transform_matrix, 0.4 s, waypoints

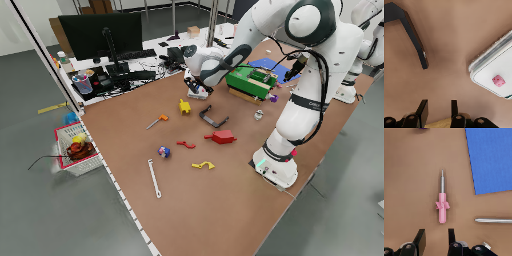R 300 -193 94, 23 -6 -97, -27 -96 0, 32. L 515 480 138, 3 -52 -86, 98 -15 12, 32. Camera -50 1170 752, 47 -48 -74, -66 -75 7
right matrix: 0.936 -0.267 0.231 0.300 -0.259 -0.964 -0.063 -0.193 0.240 0.000 -0.971 0.094; gripper: 0.032
left matrix: 0.188 0.982 0.030 0.515 0.843 -0.146 -0.517 0.480 -0.503 0.123 -0.855 0.138; gripper: 0.032

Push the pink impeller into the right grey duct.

right matrix: 0.935 -0.267 0.232 0.300 -0.259 -0.964 -0.062 -0.193 0.240 -0.002 -0.971 0.095
left matrix: -0.042 0.998 0.044 0.489 0.761 0.061 -0.645 0.561 -0.647 0.006 -0.763 0.084
